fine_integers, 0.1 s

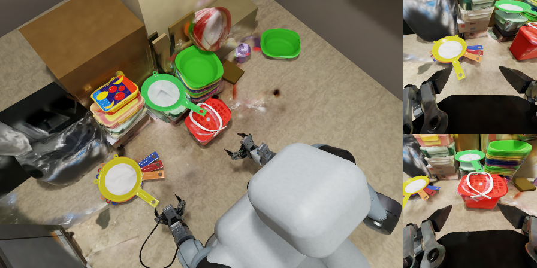R 306 -200 235, 82 13 -56, 15 -99 -1, 101. L 298 212 229, 80 -12 -58, -15 -99 0, 101. Camera 107 162 1449, 25 -22 -94, -66 -75 0
30598,-20029,23550,-26962,-1957,-14408,10140,29757,21196,22903,27281,-2080,13969,10140

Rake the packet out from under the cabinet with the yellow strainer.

30598,-20029,23550,-26962,-1957,-14408,10140,29979,21621,21856,27432,-1640,14063,9430
